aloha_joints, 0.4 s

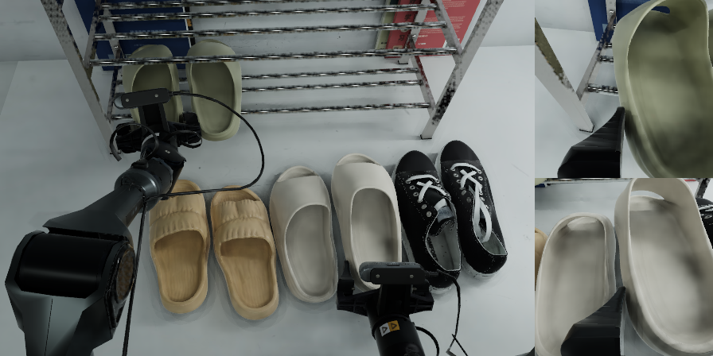R joints 70 110 -33 82 -61 -19, 272 -88 56, 89 -5 -46, -6 -100 1, 86. L joints -8 118 -74 -68 -18 56, 557 275 98, 83 16 -53, 18 -98 -2, 88. Camera 4 101 777, 53 -2 -85, -5 -100 0
[-0.148, 2.066, -1.294, -1.181, -0.318, 0.976, 0.88, 1.229, 1.925, -0.582, 1.425, -1.062, -0.329, 0.86]

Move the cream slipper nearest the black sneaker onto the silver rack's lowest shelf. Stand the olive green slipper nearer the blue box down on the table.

[-0.143, 1.975, -1.240, -1.259, -0.292, 1.062, 0.47, 1.096, 1.655, -0.595, 1.489, -0.975, -0.654, 0.46]
